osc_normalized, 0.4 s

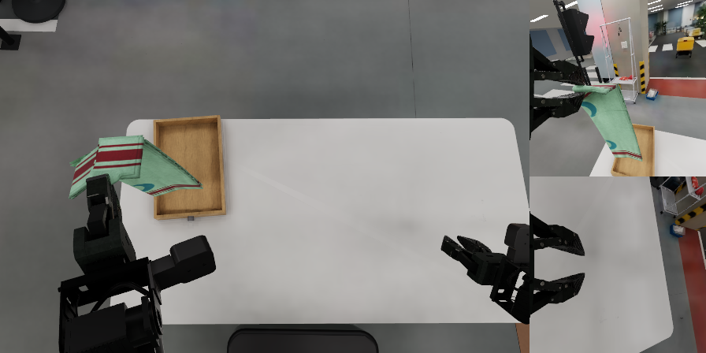R 441 -325 123, 53 15 -84, 0 -99 -17, 35. L 473 399 533, 79 34 -52, -53 -5 -85, 12. Camera 338 150 1099, 26 1 -97, 2 -100 0

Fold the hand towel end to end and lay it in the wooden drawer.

[0.000, 0.000, 0.000, 0.000, 0.000, 0.000, 0.25, 0.000, 0.000, 0.000, 0.000, 0.000, 0.000, 1.00]
